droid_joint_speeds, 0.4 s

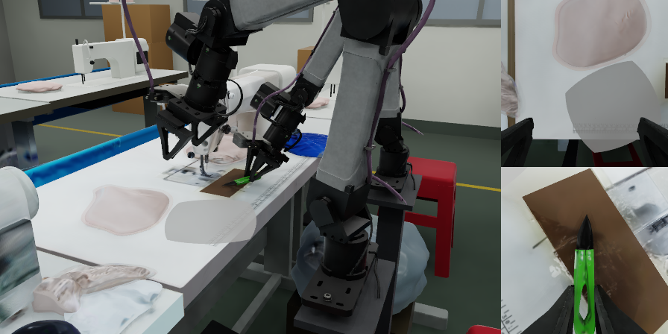R joints 7 96 34 2 -20 -48, 322 -133 18, 43 40 -81, 83 -53 17, 17. L joints -15 81 64 -49 -7 -14, 321 161 173, 42 1 -91, 1 -100 0, 89. Camera -122 822 407, 40 -86 -33, -91 -42 0

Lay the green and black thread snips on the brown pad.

[-0.01, 0.01, 0.00, 0.01, -0.01, 0.00, 0.99, 0.00, 0.00, 0.00, 0.00, 0.00, 0.00, 0.00]
